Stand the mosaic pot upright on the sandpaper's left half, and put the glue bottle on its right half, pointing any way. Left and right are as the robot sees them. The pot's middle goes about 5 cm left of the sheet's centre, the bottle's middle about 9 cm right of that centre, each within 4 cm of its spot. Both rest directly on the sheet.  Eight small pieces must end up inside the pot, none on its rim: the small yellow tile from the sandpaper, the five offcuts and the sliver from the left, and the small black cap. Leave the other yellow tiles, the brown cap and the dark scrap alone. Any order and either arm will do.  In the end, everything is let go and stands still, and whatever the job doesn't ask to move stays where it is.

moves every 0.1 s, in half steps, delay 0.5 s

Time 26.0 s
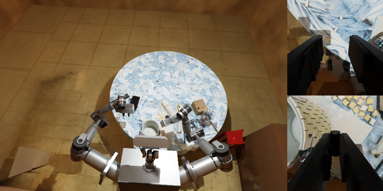C560 R540801350479596517589512543010e587791321 L467802374500600500599500490035e413769358

R488600493476500467500
R498586496480498473500
R502562498487498483500
R500538496493500490500
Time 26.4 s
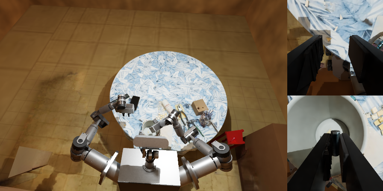C560 R522807346479596516580507560010e579789318 L467802374500600500599500490035e413769358

R500518498
R500504498
hold
hold
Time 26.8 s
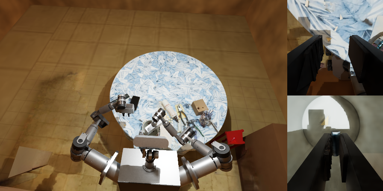C560 R521826345499600502581500559010e575789316 L467802374500600500599500490035e413769358

R500500500500500500509
R500500500500500500509
R498478502504500506500
R498456502507500512500
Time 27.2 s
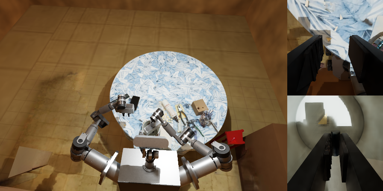C560 R521829345501600500581499559010e574789315 L467802374500600500599500490035e413769358

R498424502515500521500
R498398502522500529500
R520396527524500529500
R539402550524500527500
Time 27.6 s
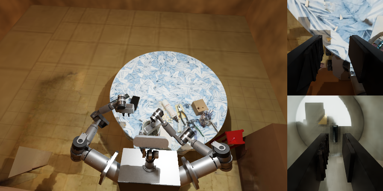C560 R521827345499600502581499559018e574789315 L467802374500600500599500490035e413769358

R563444576519498515500
R580484593512498501500
R586508599508502498540
R586520599506504498540
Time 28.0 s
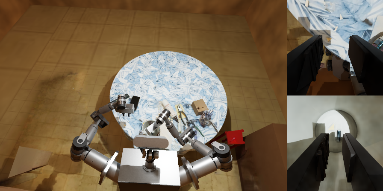C560 R521807347480597516579506561018e577789318 L467802374500600500599500490035e413769358

R586538593494510498529e551508509
R584552589486514501513e538504506
R577560583482516501500
R577564581482516501500
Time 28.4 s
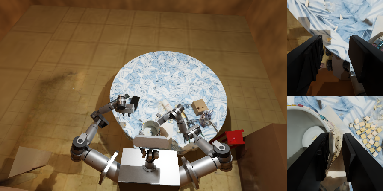C560 R536800365475593526578504562043e588788325 L467802374500600500599500490035e413769358

R569558574486514501500
R562550566486514501500
R543534545490510501500
R528520528494506500500
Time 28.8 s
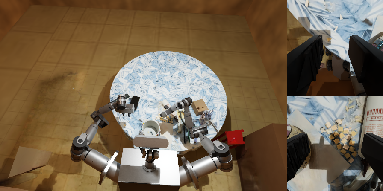C560 R555812386477596519584509554072e600788329 L467802374500600500599500490035e413769358

R513510513
R502502504
hold
hold
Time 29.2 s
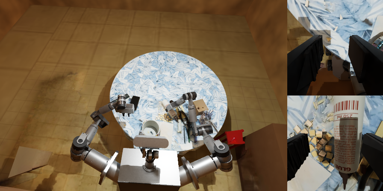C560 R566822397478597513588514545072e605786332 L467802374500600500599500490035e413769358

hold
R500518504502496500500
R498536508502494500500
R494550506
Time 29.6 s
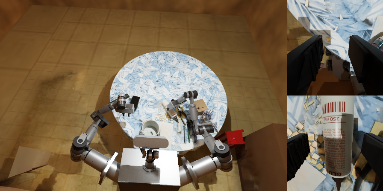C560 R567823399478597511588515545072e606785333 L467802374500600500599500490035e413769358

R490556507
R490548505
R492536502
R496518500500500500476
R500504498500500500476
R500500500500500500490
